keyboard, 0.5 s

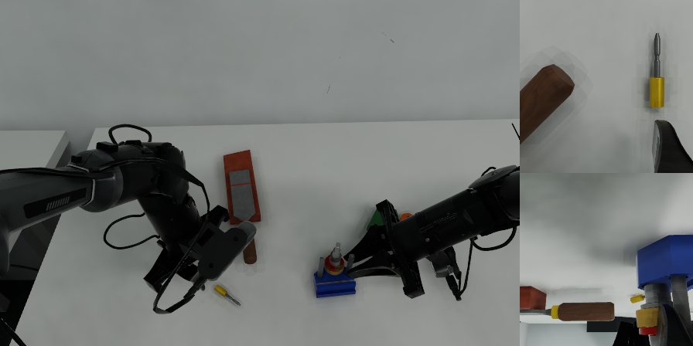R 117 530 291, -76 64 -5, 6 0 -100, 18. L -107 531 280, 14 99 -10, -60 0 -80, 22. Camera 580, -4 74 67, 100 5 0

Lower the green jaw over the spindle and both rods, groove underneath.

R> d26 r18 w7 i4 q4 l7 z39
